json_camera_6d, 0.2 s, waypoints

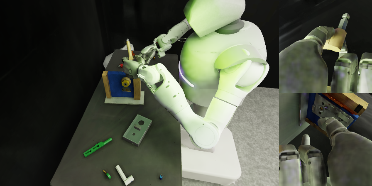R 23 -202 1148, -27 96 -5, 80 19 -57, 31, tips -51 -70 199, -49 -110 198, -29 -73 101, -9 -76 96, 11 -84 87. L -43 -190 870, -1 -52 86, -95 27 15, 19, tips -43 82 193, -44 111 194, -23 80 98, -2 81 92, 15 86 84. Camera 826, 0 -70 -72
{"right": {"position": [0.023, -0.202, 1.148], "rotation": [0.542, 0.190, 0.818, 0.797, 0.191, -0.573], "gripper": 0.031, "thumb": [-0.051, -0.070, 0.199], "index": [-0.049, -0.110, 0.198], "middle": [-0.029, -0.073, 0.101], "ring": [-0.009, -0.076, 0.096], "little": [0.011, -0.084, 0.087]}, "left": {"position": [-0.043, -0.190, 0.870], "rotation": [0.307, 0.814, 0.493, -0.952, 0.267, 0.153], "gripper": 0.019, "thumb": [-0.043, 0.082, 0.193], "index": [-0.044, 0.111, 0.194], "middle": [-0.023, 0.080, 0.098], "ring": [-0.002, 0.081, 0.092], "little": [0.015, 0.086, 0.084]}}

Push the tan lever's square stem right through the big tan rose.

{"right": {"position": [0.023, -0.200, 1.173], "rotation": [0.508, 0.010, 0.861, 0.830, 0.263, -0.492], "gripper": 0.030, "thumb": [-0.051, -0.070, 0.199], "index": [-0.049, -0.111, 0.198], "middle": [-0.029, -0.073, 0.101], "ring": [-0.009, -0.077, 0.096], "little": [0.011, -0.084, 0.087]}, "left": {"position": [-0.042, -0.189, 0.869], "rotation": [0.447, 0.703, 0.553, -0.895, 0.348, 0.281], "gripper": 0.000, "thumb": [-0.043, 0.082, 0.193], "index": [-0.044, 0.111, 0.194], "middle": [-0.023, 0.080, 0.098], "ring": [-0.002, 0.081, 0.092], "little": [0.015, 0.086, 0.084]}}
